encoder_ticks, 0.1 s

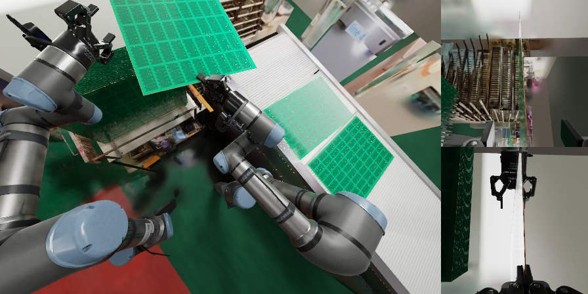R joints -69 -70 -126 19 102 -91, 483 -196 334, 83 56 4, -5 -1 100, 4. L joints -86 -109 -85 14 49 -90, 741 46 333, 80 -61 -1, 0 0 100, 71. Camera 182 -100 674, 18 -23 -96, -32 -93 16
1267,1249,615,2260,3212,1013,4,1069,806,1078,2206,2603,1025,71

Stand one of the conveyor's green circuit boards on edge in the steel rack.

1271,1259,609,2256,3223,1014,0,1069,806,1078,2206,2603,1025,70
